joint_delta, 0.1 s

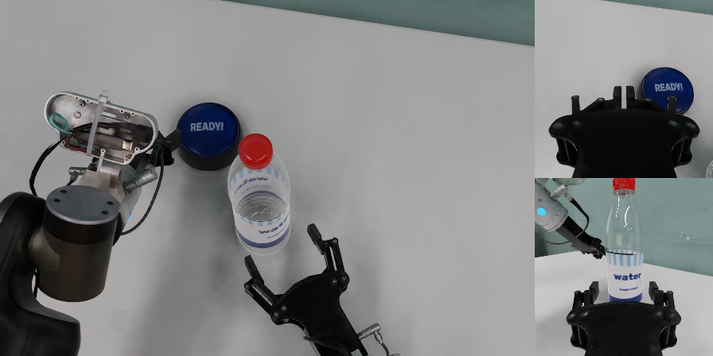R joints -1 11 -28 -87 7 -11 6, 482 15 82, 84 54 0, 54 -84 -1, 70. L joints -23 7 14 -85 -12 57 10, 611 190 87, 75 1 -66, 4 -100 4, 5. Camera 252 11 820, 39 4 -92, 9 -100 -1

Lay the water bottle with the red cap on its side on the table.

R500500500501500499500500 L458485502537500543512495
